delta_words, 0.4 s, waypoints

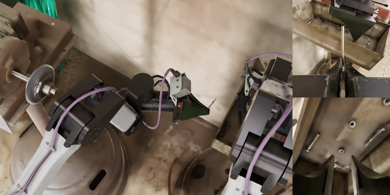R 284 950 382, 2 98 21, 100 -3 3, 30. L 161 922 425, 100 -1 -5, -5 -11 -99, 3. Camera 1907, 0 89 45, 100 0 0

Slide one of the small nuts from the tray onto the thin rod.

R down 14 tipnear 2 tipleft 1 close 1 L close 3
